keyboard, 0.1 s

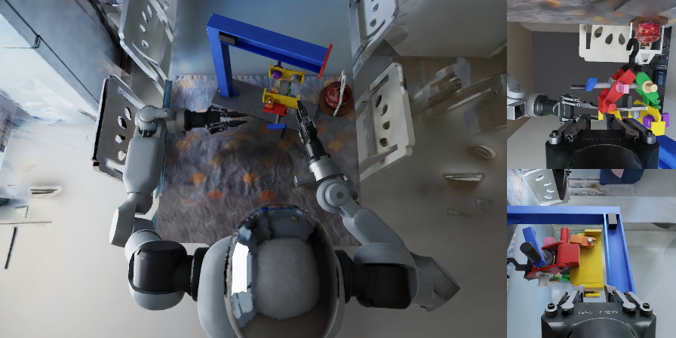R 128 913 498, -30 0 95, 0 -100 0, 32. L -38 972 488, 100 -5 0, 0 3 100, 21. Camera 1217, -1 95 31, 100 1 0

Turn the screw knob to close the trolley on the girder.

R> d4 r2 w8 e1 x32 L> d3 r4 s1 k1 q1 z7
